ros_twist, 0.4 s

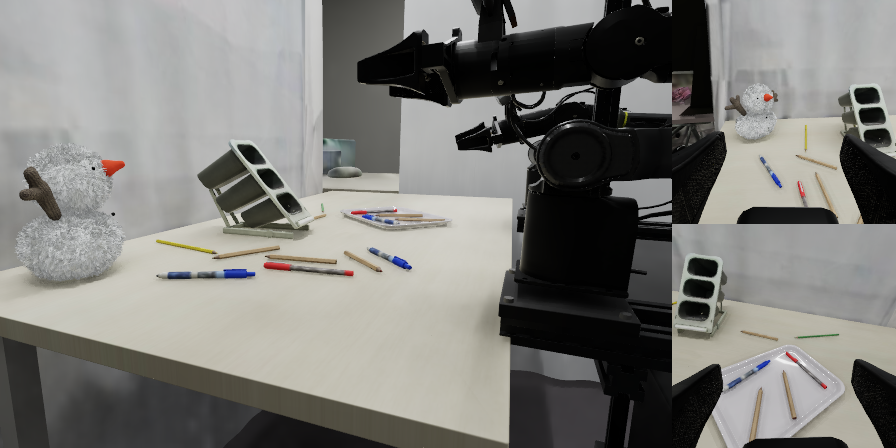R 178 -275 197, 97 13 -22, 16 -98 15, 100. L 190 294 258, 100 -4 -4, -4 -100 -3, 91. Camera 43 771 181, 40 -90 -18, -91 -40 0

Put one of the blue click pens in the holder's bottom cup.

right_twist: {linear: {x: 0.000, y: 0.000, z: 0.000}, angular: {x: 0.00, y: 0.00, z: 0.00}}
right_gripper: {position: 0.100}
left_twist: {linear: {x: 0.103, y: 0.021, z: -0.072}, angular: {x: -0.18, y: 0.66, z: 0.14}}
left_gripper: {position: 0.070}
